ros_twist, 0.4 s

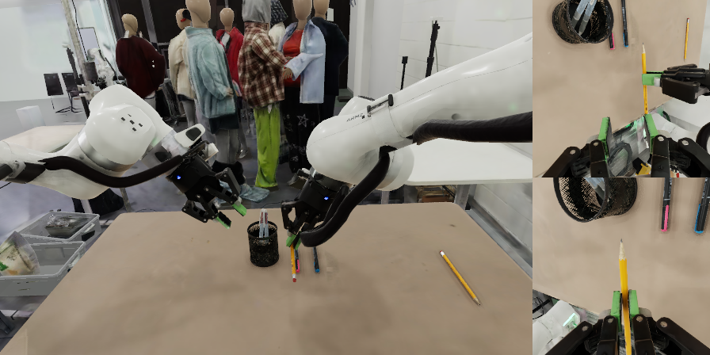R 429 -88 143, 0 45 -90, 2 -89 -45, 6. L 419 38 219, -1 -62 -79, 0 -79 62, 37. Camera -148 -82 579, 90 7 -43, 5 -100 -7

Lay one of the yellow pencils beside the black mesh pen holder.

right_twist: {linear: {x: -0.017, y: 0.074, z: 0.030}, angular: {x: 0.39, y: 0.00, z: -0.04}}
right_gripper: {position: 0.000}
left_twist: {linear: {x: -0.065, y: -0.025, z: -0.053}, angular: {x: 0.00, y: 0.00, z: 0.00}}
left_gripper: {position: 0.036}
